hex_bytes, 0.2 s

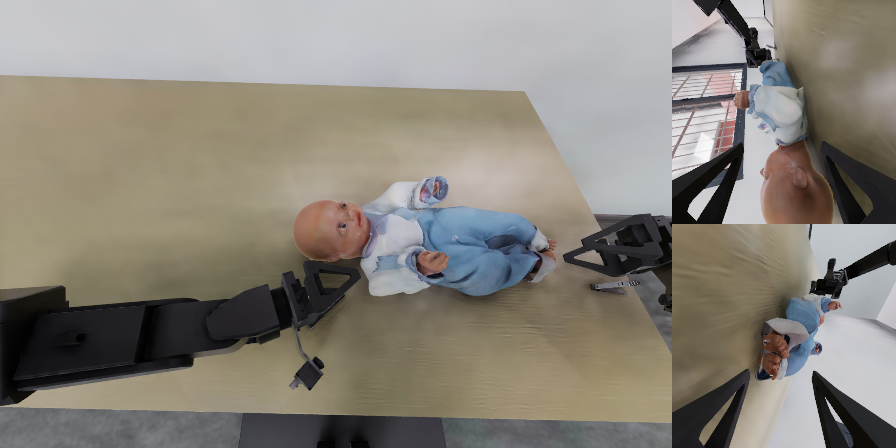R 424 401 179, -94 34 6, -35 -94 -4, 71. L 15 390 114, 90 21 38, -21 98 -3, 89. Base. Camera 465, 1 87 50, 100 -1 0

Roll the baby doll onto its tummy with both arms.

7F27FD7EB80B7F57FF45E8008008008008008001BC800800800
